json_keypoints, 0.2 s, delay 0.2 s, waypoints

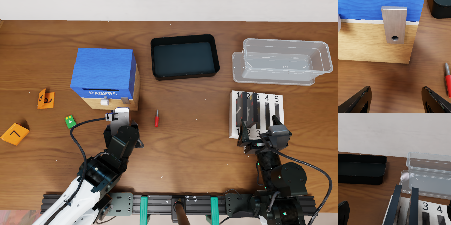R 243 -227 180, 99 10 -9, 10 -99 6, 91. L 255 177 105, 78 4 -62, 4 -100 -1, 48. Camera 62 33 786, 32 0 -95, 1 -100 0
{"right": {"points": [123.8, -238.8, 190.6, 237.0, -171.8, 177.1, 248.6, -282.0, 183.5]}, "left": {"points": [161.7, 172.5, 180.2, 256.8, 143.1, 105.1, 254.1, 211.0, 105.7]}}

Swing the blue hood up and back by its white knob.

{"right": {"points": [123.8, -238.8, 190.9, 237.0, -171.7, 177.7, 248.6, -281.9, 184.0]}, "left": {"points": [162.0, 198.4, 194.2, 258.2, 161.8, 123.5, 259.9, 231.0, 123.8]}}
